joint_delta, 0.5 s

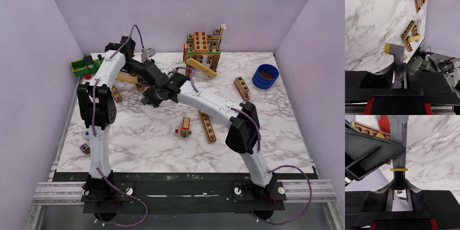R joints 53 127 122 -49 14 90, 354 149 155, 52 30 -80, -50 -65 -57, 28. L joints -9 133 125 -70 54 1, 428 105 151, -1 -82 -57, -26 -55 79, 26. Camera -107 49 848, 48 -1 -88, -1 -100 0

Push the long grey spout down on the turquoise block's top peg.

R500501504497500500472 L505505514484501508518
